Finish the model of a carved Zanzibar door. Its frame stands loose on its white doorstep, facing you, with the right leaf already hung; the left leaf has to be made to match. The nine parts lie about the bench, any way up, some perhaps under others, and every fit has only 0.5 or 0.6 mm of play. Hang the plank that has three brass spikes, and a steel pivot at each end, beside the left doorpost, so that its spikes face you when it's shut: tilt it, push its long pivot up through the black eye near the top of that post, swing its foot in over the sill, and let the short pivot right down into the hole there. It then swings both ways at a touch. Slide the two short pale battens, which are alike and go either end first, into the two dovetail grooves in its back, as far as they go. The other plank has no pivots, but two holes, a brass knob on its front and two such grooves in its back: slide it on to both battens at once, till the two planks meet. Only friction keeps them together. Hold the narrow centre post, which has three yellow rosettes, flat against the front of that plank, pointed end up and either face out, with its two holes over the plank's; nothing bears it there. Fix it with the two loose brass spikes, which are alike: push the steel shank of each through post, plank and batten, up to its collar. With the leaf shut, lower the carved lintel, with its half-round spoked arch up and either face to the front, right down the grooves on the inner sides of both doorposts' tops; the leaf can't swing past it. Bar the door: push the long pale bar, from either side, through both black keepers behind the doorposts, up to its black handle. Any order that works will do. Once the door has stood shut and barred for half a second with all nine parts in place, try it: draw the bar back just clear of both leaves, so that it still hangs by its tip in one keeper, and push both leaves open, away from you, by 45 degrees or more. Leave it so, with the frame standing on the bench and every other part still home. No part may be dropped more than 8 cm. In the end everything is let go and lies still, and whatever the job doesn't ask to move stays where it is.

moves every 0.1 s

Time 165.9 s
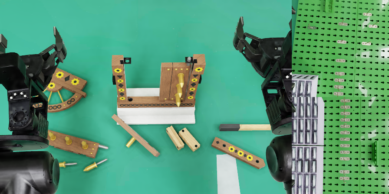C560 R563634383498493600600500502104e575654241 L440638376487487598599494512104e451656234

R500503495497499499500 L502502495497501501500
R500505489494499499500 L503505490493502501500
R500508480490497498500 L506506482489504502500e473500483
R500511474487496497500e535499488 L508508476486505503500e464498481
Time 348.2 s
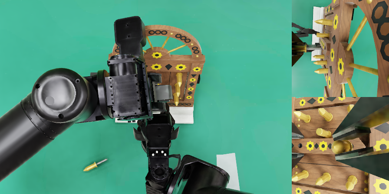C560 R506686358499518598600499501025e574639265 L506660344523587543597474500010e426623272

R501499502 L499500504
R500498502 L500501503
R500498502
R500498502 Le497493503
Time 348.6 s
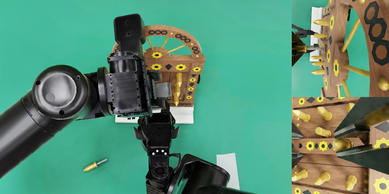C560 R506686359499518598600499501025e574639265 L506660345523587543597474501010e426622273

Le496493503
hold
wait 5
L500499501
hold
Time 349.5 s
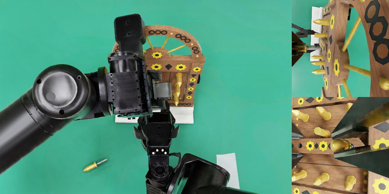C560 R506686359499518598600499501025e574639266 L506660345523587543597474500010e425620274

L500499502500501500491
L499500502
L499500503
L500500504e497492503
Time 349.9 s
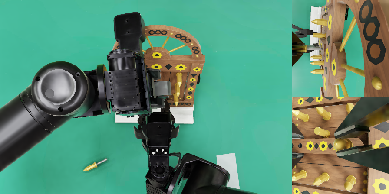C560 R506686359499518598600499501025e574639266 L507660345524587542596474499010e425619274

L500500504e497491504
L498500505
L498500506
L498500507
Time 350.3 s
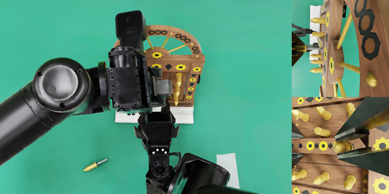C560 R506686359499518598600499501025e574639266 L507660346524588541596474499010e425617275

L498500507
L497499507
L497498507
L497498507
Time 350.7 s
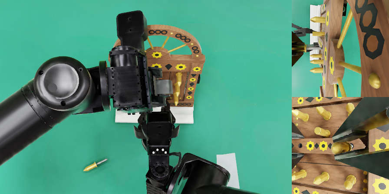C560 R506686359500518598600499501025e574639266 L507661346525588541597474498010e425617276

L497498507
L497498507
L497498506
L497497506
L497497507
L497497507
L497497506
L497497506
L497497506
L497497506
L497497506
L497497505
L497497504500499500491
L497497501498499500491
L497497499497500500491
L498498499497500500491
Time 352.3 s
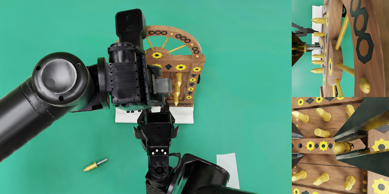C560 R506686359499518598600499501025e574639266 L507660345525589538596474499010e425616276

R501501501 L499499499
R501501501 Le497494502
Le497494502
hold
